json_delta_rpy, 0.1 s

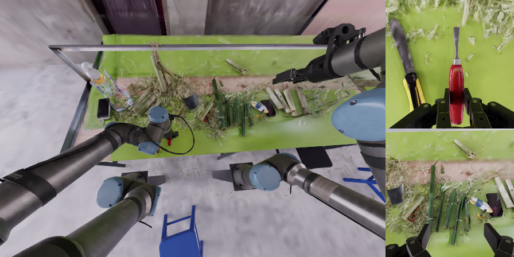R 373 -410 430, 50 -1 -87, 0 -100 1, 88. L 274 124 59, 0 -1 -100, -6 -100 1, 25. Camera 48 15 760, 38 -7 -92, -8 -100 4

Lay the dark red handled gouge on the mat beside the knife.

{"left": {"position": {"x": -0.1, "y": -0.1, "z": -10.4}, "rotation": {"roll": 0.0, "pitch": 0.0, "yaw": -0.8}, "grip": 0.00}}
